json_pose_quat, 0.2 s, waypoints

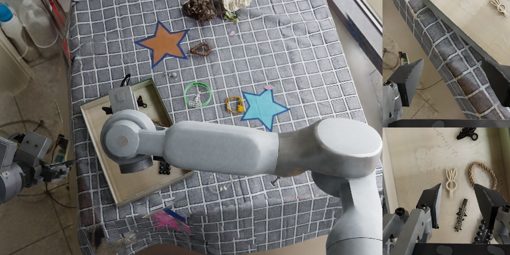R 420 202 92, 37 17 -91, 40 -92 -1, 40. L 313 353 121, 52 -12 -85, -23 -97 0, 69. Camera 115 10 972, 35 6 -93, 16 -99 0
{"right": {"position": [0.420, 0.202, 0.092], "rotation": [0.047, -0.957, -0.200, -0.203], "gripper": 0.040}, "left": {"position": [0.313, 0.353, 0.121], "rotation": [0.032, 0.955, -0.109, 0.275], "gripper": 0.069}}

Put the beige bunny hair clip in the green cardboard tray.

{"right": {"position": [0.415, 0.182, 0.126], "rotation": [0.054, -0.954, -0.204, -0.215], "gripper": 0.069}, "left": {"position": [0.313, 0.354, 0.121], "rotation": [0.032, 0.955, -0.109, 0.274]}}
